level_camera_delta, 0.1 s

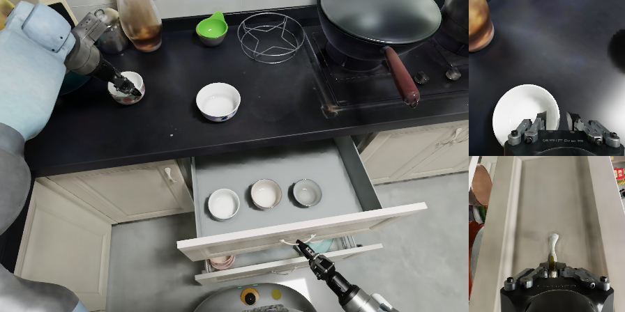R 200 821 147, -62 15 77, -2 -99 17, 11. L -294 570 540, 22 91 36, 75 8 -66, 32. Camera 625, 0 87 49, 100 0 0

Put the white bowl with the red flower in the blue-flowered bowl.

R500500500500500500489 L498506500499500500501
